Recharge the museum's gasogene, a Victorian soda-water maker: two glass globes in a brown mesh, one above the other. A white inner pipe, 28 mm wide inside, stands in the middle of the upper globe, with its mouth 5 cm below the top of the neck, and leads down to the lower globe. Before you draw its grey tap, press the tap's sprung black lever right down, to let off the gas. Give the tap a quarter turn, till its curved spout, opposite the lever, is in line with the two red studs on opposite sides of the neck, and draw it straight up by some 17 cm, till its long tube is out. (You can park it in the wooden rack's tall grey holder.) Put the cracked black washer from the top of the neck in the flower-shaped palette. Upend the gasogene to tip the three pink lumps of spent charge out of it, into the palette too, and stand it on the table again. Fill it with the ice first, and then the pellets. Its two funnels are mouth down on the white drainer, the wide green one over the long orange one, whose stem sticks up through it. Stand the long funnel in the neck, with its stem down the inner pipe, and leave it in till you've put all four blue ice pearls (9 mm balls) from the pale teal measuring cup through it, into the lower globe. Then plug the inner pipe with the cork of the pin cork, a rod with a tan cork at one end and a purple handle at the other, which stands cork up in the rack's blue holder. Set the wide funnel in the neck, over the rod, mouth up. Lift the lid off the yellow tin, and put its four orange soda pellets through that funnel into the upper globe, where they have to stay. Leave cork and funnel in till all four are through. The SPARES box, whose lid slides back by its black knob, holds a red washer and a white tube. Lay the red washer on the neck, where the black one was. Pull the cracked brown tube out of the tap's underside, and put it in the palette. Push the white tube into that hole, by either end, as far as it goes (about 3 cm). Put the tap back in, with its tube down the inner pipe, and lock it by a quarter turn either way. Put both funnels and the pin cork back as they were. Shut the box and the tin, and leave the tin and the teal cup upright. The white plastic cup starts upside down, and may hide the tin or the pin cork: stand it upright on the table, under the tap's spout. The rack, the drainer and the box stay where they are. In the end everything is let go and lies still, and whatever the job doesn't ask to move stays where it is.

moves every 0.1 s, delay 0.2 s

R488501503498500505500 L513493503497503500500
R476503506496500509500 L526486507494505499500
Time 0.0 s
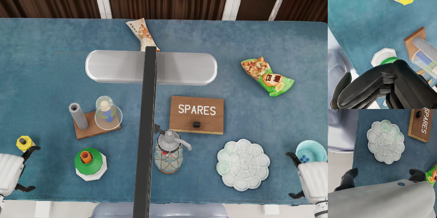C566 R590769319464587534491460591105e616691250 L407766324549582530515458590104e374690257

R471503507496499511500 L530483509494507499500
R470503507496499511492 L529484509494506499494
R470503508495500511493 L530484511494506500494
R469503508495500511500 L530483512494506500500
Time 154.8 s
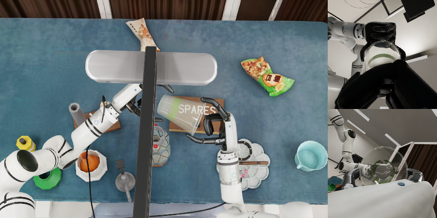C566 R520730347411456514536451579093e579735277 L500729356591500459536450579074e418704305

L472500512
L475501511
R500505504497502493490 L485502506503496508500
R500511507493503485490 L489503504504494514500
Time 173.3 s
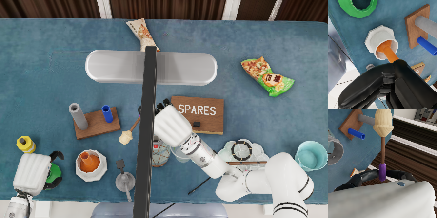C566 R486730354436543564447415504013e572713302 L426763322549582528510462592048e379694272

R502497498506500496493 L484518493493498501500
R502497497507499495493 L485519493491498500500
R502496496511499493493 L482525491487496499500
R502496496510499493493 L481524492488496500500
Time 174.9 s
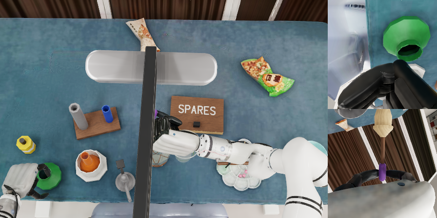C566 R492723348449518584418461458013e578695306 L411784316549587501498500600049e380686277

R503500497515499489493
R502502497515499489493
R501504498516499489493
R500506499516499489493
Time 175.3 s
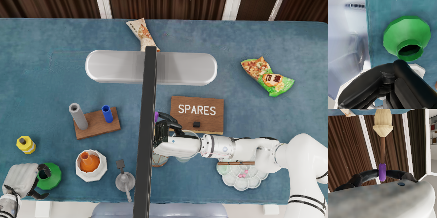C566 R493722347450508586414482452013e579690306 L412784316549587501498500600050e380686277

R500504500508499494493
hold
hold
hold
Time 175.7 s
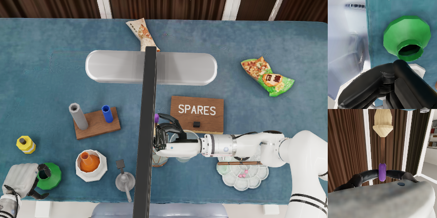C566 R493724346449500586414499449013e579687306 L412784316549587501498500600050e380686277

hold
R500512499
R499520499499500501493
R500519499
R500514499
R501513500
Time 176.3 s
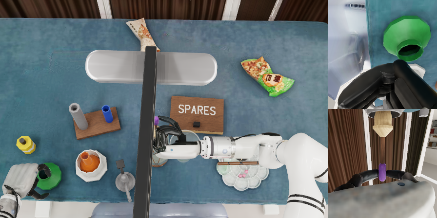C566 R493728346449500586414499449013e578691306 L412784316549587501498500600050e380686277

R500512499
R500509500
R500508500
R501507500
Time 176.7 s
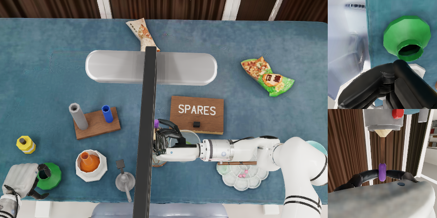C566 R493733346449500586414498449013e577696306 L412784316549587501498500600050e380686277

R500507499
R500507500
R500507500
R501504500
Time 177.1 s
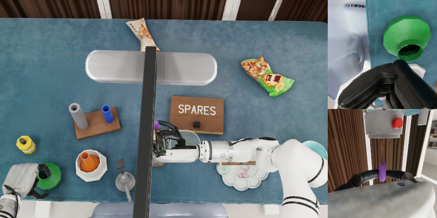C566 R493736346449500586414498449013e576699306 L412784316549587501498500600050e380686277

hold
hold
hold
R500502500
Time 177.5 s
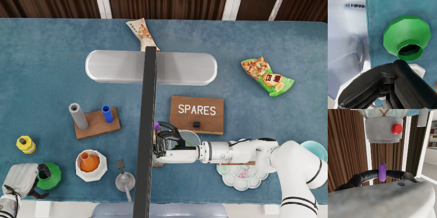C566 R493737346449500586414498449013e576700306 L412784316549587501498500600050e380686277

R499503500
R499505500
R500506500
R500506499
R500505499
